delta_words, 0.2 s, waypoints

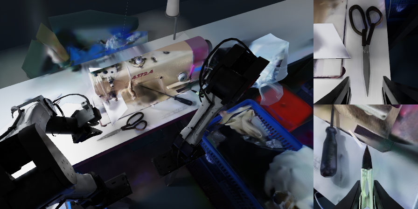R 218 660 472, -61 71 35, 51 2 86, 17. L -229 602 270, 57 77 28, 46 -2 -89, 40. Camera 703, 0 85 53, 100 0 0

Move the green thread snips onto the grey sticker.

R right 37 up 10 away 8 tipnear 1 cw 10 close 6 L right 0 close 1
